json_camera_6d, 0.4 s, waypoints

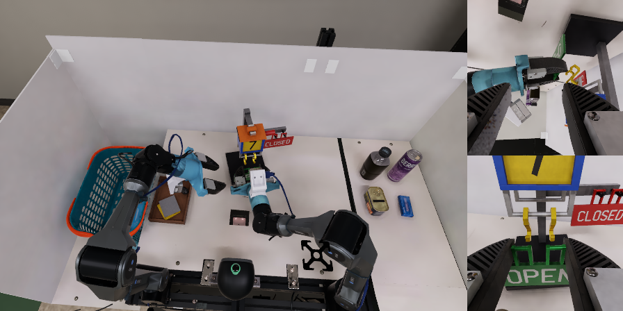R 64 48 970, -14 -64 75, 99 -11 10, 56. L -49 66 851, 66 23 72, -32 -77 55, 60. Camera 952, 1 -57 -82
{"right": {"position": [0.064, 0.048, 0.970], "rotation": [-0.021, -0.757, -0.653, 0.989, -0.110, 0.096], "gripper": 0.056}, "left": {"position": [-0.049, 0.066, 0.851], "rotation": [-0.679, 0.593, 0.433, -0.325, -0.771, 0.547], "gripper": 0.060}}

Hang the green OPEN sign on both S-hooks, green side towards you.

{"right": {"position": [0.061, 0.039, 0.978], "rotation": [-0.022, -0.765, -0.644, 0.989, -0.112, 0.099], "gripper": 0.016}, "left": {"position": [-0.049, 0.066, 0.851], "rotation": [-0.679, 0.593, 0.433, -0.325, -0.771, 0.547], "gripper": 0.060}}
